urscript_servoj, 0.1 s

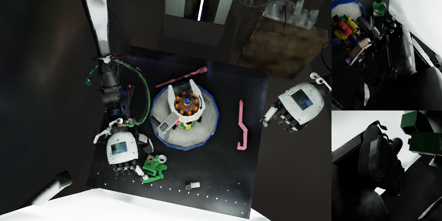R joints -38 -93 112 11 42 -37, 622 -64 42, 18 76 -62, -92 -10 -38, 71, tips 15 121 74, 18 25 81, 16 74 8, 35 72 0, 52 73 -14. L joints -6 -29 69 -61 47 143, 425 284 203, -14 -43 -89, 77 -61 18, 89, tips 30 -127 71, 26 -12 75, 20 -72 11, 36 -69 -3, 50 -67 -14. Camera 735 22 1182, -25 -5 -97, -22 98 0
servoj([-0.6577, -1.6274, 1.9580, 0.1903, 0.7397, -0.6468]) # right
rq_move(66) # right
set_thumb([0.015, 0.121, 0.074]) # right
set_index([0.018, 0.025, 0.081]) # right
set_middle([0.016, 0.074, 0.008]) # right
set_ring([0.035, 0.072, 0.000]) # right
set_little([0.052, 0.073, -0.014]) # right
servoj([-0.0980, -0.5106, 1.1972, -1.0593, 0.8176, 2.5013]) # left
rq_move(15) # left
set_thumb([0.030, -0.127, 0.071]) # left
set_index([0.026, -0.012, 0.075]) # left
set_middle([0.020, -0.072, 0.011]) # left
set_ring([0.036, -0.069, -0.003]) # left
set_little([0.050, -0.067, -0.014]) # left

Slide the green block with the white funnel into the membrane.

servoj([-0.6589, -1.6554, 1.9812, 0.1876, 0.7345, -0.6491]) # right
rq_move(51) # right
set_thumb([0.015, 0.120, 0.074]) # right
set_index([0.018, 0.026, 0.081]) # right
rq_move(0) # left
set_index([0.026, -0.013, 0.075]) # left
